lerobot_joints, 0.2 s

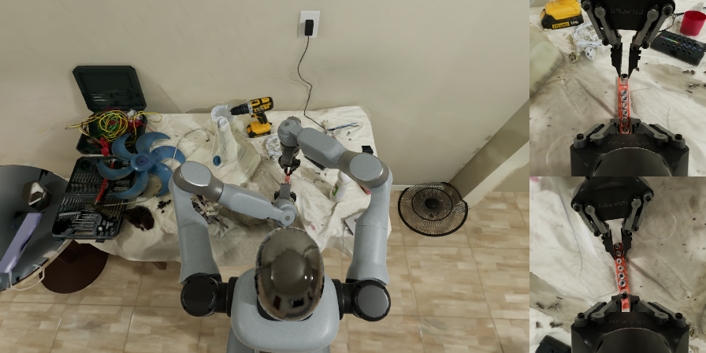R joints -142 -84 88 61 17 30 -70, 579 -35 50, 0 0 -100, 25 97 0, 11. L joints 149 72 -86 -110 -137 -19 -64, 518 -27 14, 70 -9 -71, -12 -99 0, 15. Camera -160 33 1273, 51 3 -86, 2 -100 -2
{"right_j1.pos": -142.3, "right_j2.pos": -83.5, "right_j3.pos": 88.4, "right_j4.pos": 60.8, "right_j5.pos": 16.8, "right_j6.pos": 30.1, "right_j7.pos": -69.7, "right_grip.pos": 11, "left_j1.pos": 149.3, "left_j2.pos": 72.2, "left_j3.pos": -86.1, "left_j4.pos": -110.2, "left_j5.pos": -136.7, "left_j6.pos": -19.3, "left_j7.pos": -64.0, "left_grip.pos": 15}

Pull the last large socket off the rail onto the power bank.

{"right_j1.pos": -141.9, "right_j2.pos": -83.2, "right_j3.pos": 88.6, "right_j4.pos": 61.1, "right_j5.pos": 17.0, "right_j6.pos": 30.2, "right_j7.pos": -70.0, "right_grip.pos": 0, "left_j1.pos": 149.3, "left_j2.pos": 72.2, "left_j3.pos": -86.1, "left_j4.pos": -110.2, "left_j5.pos": -136.7, "left_j6.pos": -19.3, "left_j7.pos": -64.0, "left_grip.pos": 8}
